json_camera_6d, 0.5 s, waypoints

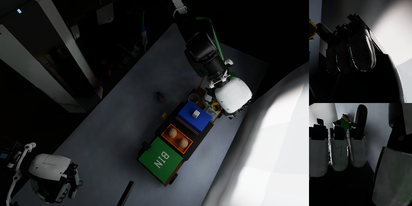R -285 282 497, 3 70 72, -99 9 -4, 46, tips 39 103 69, 40 33 75, 23 74 8, 39 72 -5, 53 72 -17. L 231 14 603, -22 62 75, 73 62 -29, 36, tips 30 -103 72, 31 -42 75, 20 -74 9, 32 -73 -5, 47 -73 -20. Camera 717, 0 -41 -91
{"right": {"position": [-0.285, 0.282, 0.497], "rotation": [0.098, 0.710, -0.698, -0.995, 0.093, -0.044], "gripper": 0.046, "thumb": [0.039, 0.103, 0.069], "index": [0.040, 0.033, 0.075], "middle": [0.023, 0.074, 0.008], "ring": [0.039, 0.072, -0.005], "little": [0.053, 0.072, -0.017]}, "left": {"position": [0.231, 0.014, 0.603], "rotation": [0.644, -0.485, 0.592, 0.731, 0.617, -0.291], "gripper": 0.036, "thumb": [0.030, -0.103, 0.072], "index": [0.031, -0.042, 0.075], "middle": [0.020, -0.074, 0.009], "ring": [0.032, -0.073, -0.005], "little": [0.047, -0.073, -0.020]}}

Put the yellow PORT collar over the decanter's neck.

{"right": {"position": [-0.285, 0.282, 0.497], "rotation": [0.098, 0.710, -0.697, -0.995, 0.093, -0.044], "gripper": 0.050, "thumb": [0.039, 0.103, 0.069], "index": [0.040, 0.033, 0.075], "middle": [0.023, 0.074, 0.008], "ring": [0.039, 0.072, -0.005], "little": [0.053, 0.072, -0.017]}, "left": {"position": [0.223, 0.015, 0.608], "rotation": [0.647, -0.476, 0.596, 0.726, 0.624, -0.289], "gripper": 0.000, "thumb": [0.030, -0.104, 0.072], "index": [0.031, -0.041, 0.075], "middle": [0.019, -0.074, 0.009], "ring": [0.032, -0.073, -0.005], "little": [0.047, -0.073, -0.020]}}
